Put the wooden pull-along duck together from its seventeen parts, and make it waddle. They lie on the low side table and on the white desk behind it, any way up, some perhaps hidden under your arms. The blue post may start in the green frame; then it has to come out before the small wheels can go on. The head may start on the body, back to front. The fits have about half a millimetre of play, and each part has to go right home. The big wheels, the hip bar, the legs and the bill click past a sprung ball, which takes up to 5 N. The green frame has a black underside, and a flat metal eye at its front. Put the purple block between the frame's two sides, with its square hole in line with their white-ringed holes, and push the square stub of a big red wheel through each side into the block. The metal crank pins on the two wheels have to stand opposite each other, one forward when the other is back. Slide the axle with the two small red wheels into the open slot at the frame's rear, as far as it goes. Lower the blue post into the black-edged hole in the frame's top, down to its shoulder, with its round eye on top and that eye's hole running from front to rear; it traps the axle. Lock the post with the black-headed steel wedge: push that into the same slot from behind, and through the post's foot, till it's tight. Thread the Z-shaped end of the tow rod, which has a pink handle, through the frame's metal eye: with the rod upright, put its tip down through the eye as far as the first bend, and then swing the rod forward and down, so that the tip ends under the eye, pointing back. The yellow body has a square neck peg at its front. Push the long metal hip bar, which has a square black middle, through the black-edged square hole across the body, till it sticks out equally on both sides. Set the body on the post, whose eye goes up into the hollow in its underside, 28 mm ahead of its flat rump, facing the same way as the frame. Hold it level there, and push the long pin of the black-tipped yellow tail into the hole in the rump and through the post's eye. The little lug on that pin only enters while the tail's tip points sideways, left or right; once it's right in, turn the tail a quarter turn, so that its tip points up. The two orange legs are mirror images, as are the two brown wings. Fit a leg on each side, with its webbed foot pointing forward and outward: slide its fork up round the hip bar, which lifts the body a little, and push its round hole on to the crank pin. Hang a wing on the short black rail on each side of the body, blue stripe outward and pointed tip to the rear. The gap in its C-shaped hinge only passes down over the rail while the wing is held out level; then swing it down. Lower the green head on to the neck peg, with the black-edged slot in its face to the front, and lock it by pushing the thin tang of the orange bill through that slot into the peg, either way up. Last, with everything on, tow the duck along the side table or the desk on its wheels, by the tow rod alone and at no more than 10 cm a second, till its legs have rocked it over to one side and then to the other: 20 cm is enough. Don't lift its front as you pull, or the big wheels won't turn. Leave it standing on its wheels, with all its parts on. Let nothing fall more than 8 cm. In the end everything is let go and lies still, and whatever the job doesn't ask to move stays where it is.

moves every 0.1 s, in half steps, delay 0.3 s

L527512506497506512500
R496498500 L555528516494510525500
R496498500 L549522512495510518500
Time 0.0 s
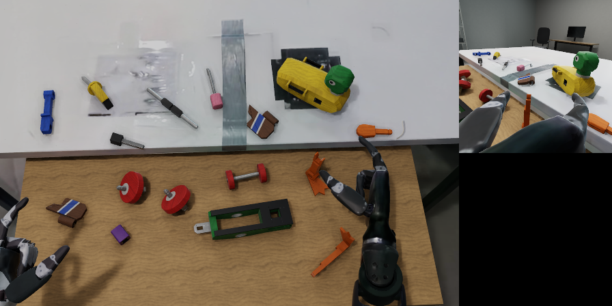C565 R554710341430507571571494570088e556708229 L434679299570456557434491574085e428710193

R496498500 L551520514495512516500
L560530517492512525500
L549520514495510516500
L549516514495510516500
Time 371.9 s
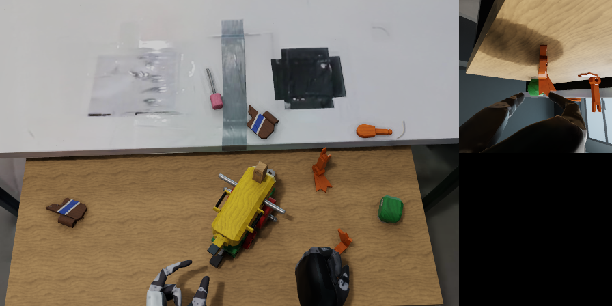C565 R550726298567549556435500576035e590698219 L489712290564472572425501567032e441711190

R484514499
R484514501502498500500
R484514501e477512484
R488510499e481510485
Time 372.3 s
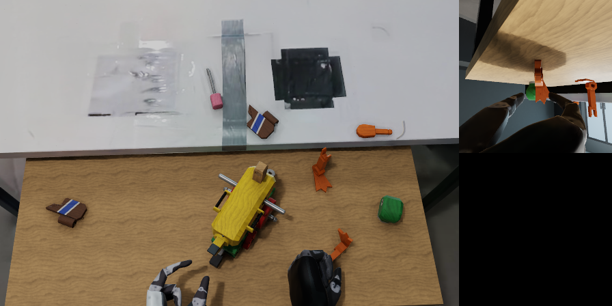C565 R548729298567548556436501577035e586701216 L489712290564472572425501567032e441711190

R494506496
R496504498
R496502498
R496502498
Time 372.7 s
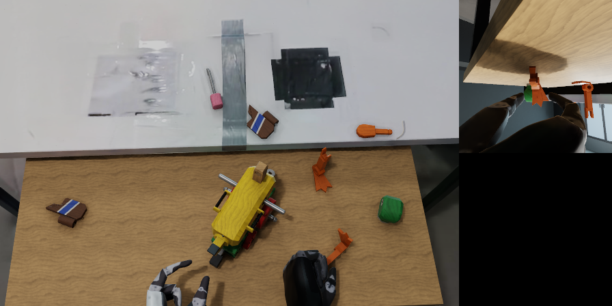C565 R546731298567548557435500576035e583702215 L489712290564472572425501567032e441711190

R496502498
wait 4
R509510507
R513518511502500500500
R519518513
R513510509
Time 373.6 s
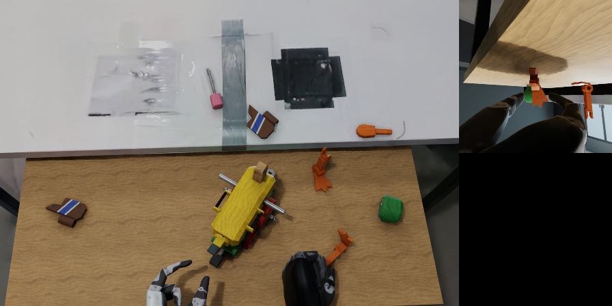C565 R546731298567548557435500576035e583702214 L489712290564472572425501567032e441711190

R513508507e491504491
R511508509e489504489
R517512507
R510512503
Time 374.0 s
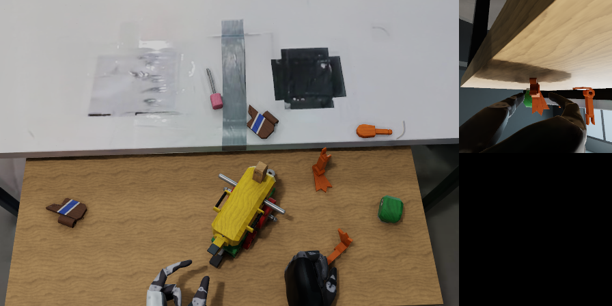C565 R547734299567547558435500576035e583702214 L489712290564472572425501567032e441711190

R511508507
R511506509
R511504507e489504491
R506500506e489504489
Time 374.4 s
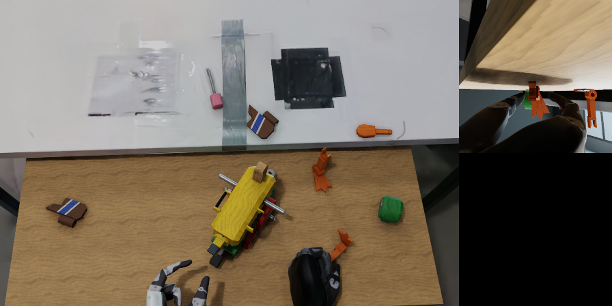C565 R549736301567547558435500576035e582703213 L489712290564472572425501567032e441711190

R504500500
R500502498500502500467
R500500500500502500467
R500500500500502500493
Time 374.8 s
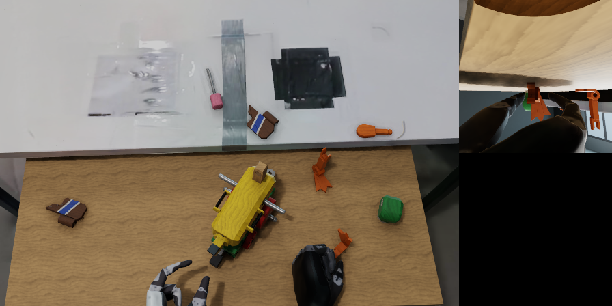C565 R551736302567547557435499576035e582703212 L489712290564472572425501567032e441711190

R502500500500500500495
R502500500500500500495
R502500500500502500495
hold
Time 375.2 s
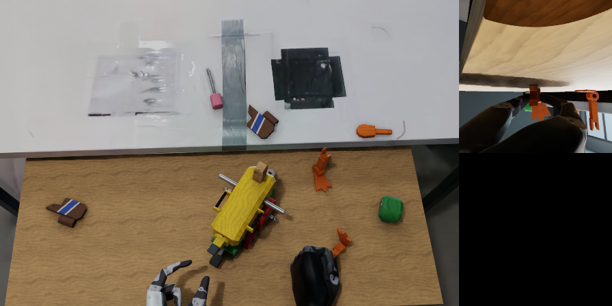C565 R550737302567547557435499576010e581703212 L489712290564472572425501567032e440710190

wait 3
R500482502 L469498494
R500466504498500502495 L441494490
R498454506 L421494488
R499446518495498510495 L419494486
R496440532491498519495 L421494486
R497428544494498521495 L423494486
R490424551495494518495 L423494484
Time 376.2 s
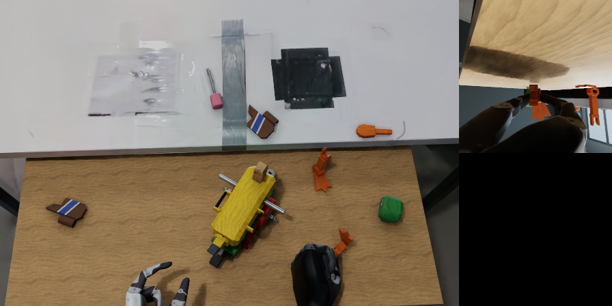C565 R550733301566551555436501577010e582703213 L478711289563472572425502566032e433709188

R484424555495490516495 L421492484
R480424558495488516495 L421494486
R481428564497490514495 L423494486e444464476
R479432570497492512495 L423494486e448462476
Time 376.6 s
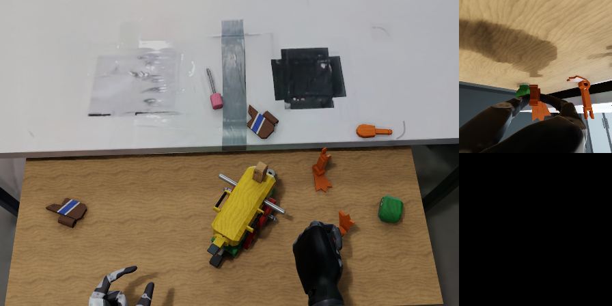C565 R548723307557565550435499576010e586701222 L464709286563471572425502566032e421704184

R477438570497492512495e512460599 L423494484
R476440574497494512495e510456600 L421494484
R480442576497496512495 L421496486
R478442574497496512495 L423498486
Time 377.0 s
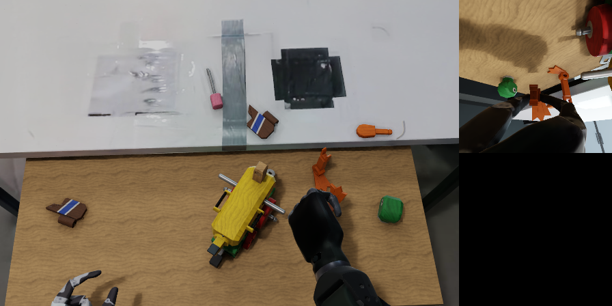C565 R543713317545575548430496571010e587696236 L449707284563471572425502566032e410698180

R471442570495498514495 L451502490e483476481
R463446567493498517495e488452583 L480504496e507492483
R459448563493496519495e488448579 L494502498
R457448562491496519495
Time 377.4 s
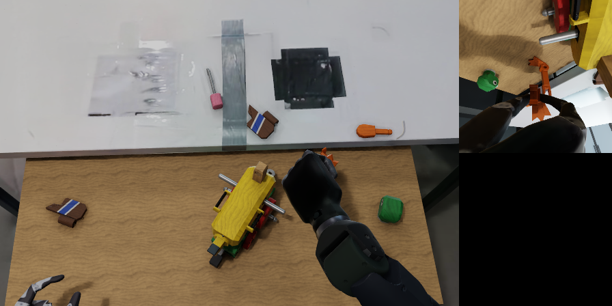C565 R539705329536582545429493570010e588689252 L436705282564471571426501567033e401691178

R448450556490496521495
R450454548491496519495
R439462539490494521495 Le521506488
R430470531486492521495e466462551 Le523508486
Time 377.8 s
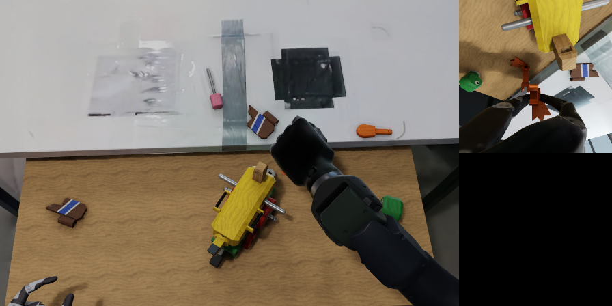C565 R532699339524590537429491570010e584682265 L434705281564471571426500567033e402690176

R440474525489494517495e473466542
R439480519489494515495
R429490510483492519495
R432494505485492517495
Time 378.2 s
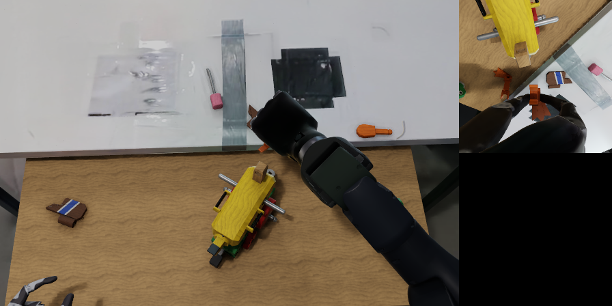C565 R521693345510596528428488568010e578677273 L434705281564471571426500567033e404691175

R432498499487492515495 Le523506488
R427506492483492515495 Le525508488
R425512488483490515495e461492517
R427516484483490515495e463494513
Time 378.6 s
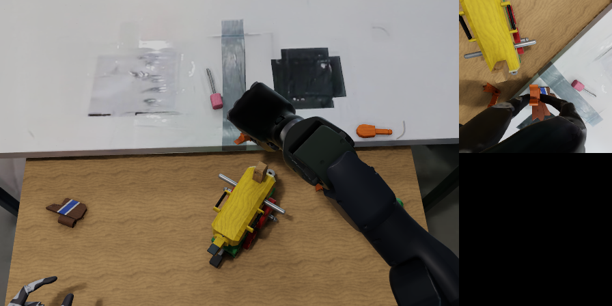C565 R510693346499599517427487567010e571674279 L434705281564472571426500567033e404691175

R430522481483492511495
R430526477483494511495
R430526471483492511495 Le521506490
R431530467483492509495 Le523506490
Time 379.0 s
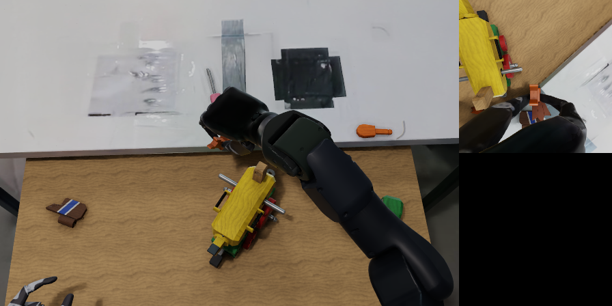C565 R497696344488599504425488565010e564674281 L434706281564471572425501567033e407692174

R435532467483494509495
R433532461483492509495
R435532459483492507495e464506497
R439536459483494507495e466506497
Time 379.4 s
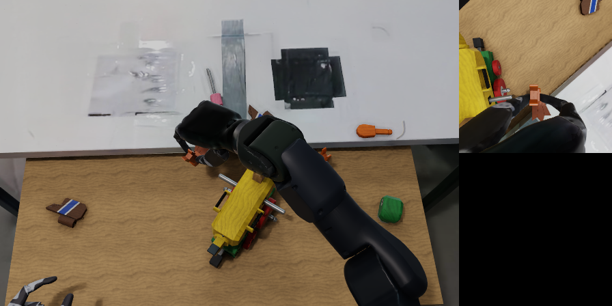C565 R485702339481598492423491564010e556676281 L434706281564471572426501567033e409693173

R443534460484496505495 Le519506492
R443534458482496505495 Le521506492
R442534456483496507495
R442534454483496507495
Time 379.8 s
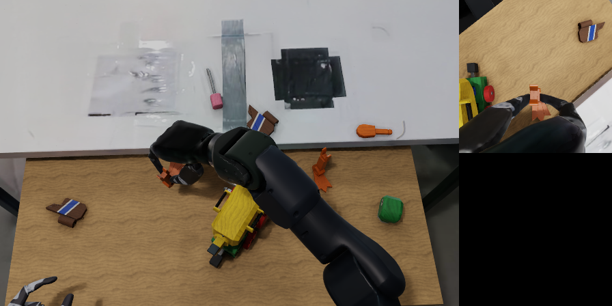C565 R473708331477595480421494561010e548677280 L434706281564472571426501567033e410693173

R446534452484496505495
R448530456486496503495
R461520467490498503495
R470518476492498505495e488498501 Le520506494
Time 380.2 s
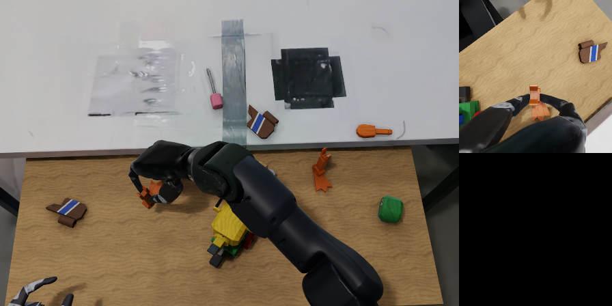C565 R464714324474591468420498560010e542679278 L434706281564471572425501567033e412693172

R476520480494498504495e494496502 Le522506494
R487524485496498498495
R487516491
R485510491
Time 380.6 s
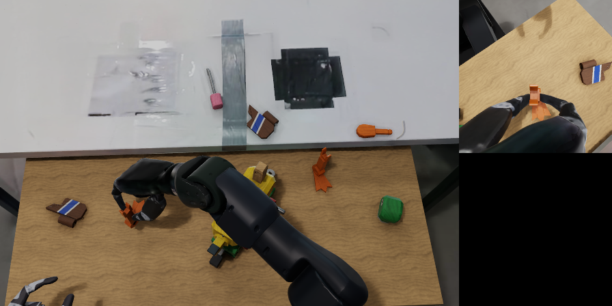C565 R457719317472588461419500558010e537681276 L434706281564472571426501567033e413694172

R490510495
R496512498
R498514498 Le518504495
R498516498e503492508 Le520506494
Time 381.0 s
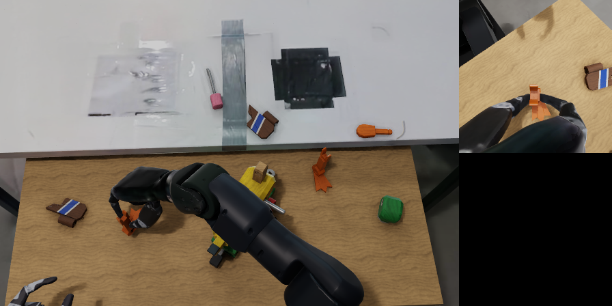C565 R455722315473587459419502558010e536681276 L434706281564472572425501567033e414694171

R498514498e505490510
R502510502
R505500508
R502496506
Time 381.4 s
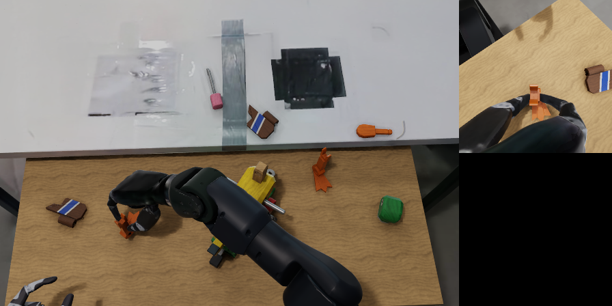C565 R453725314472587459418501558010e535681276 L434706281564472572426501567033e416695171

R500498504
R500498504
R500498504
hold
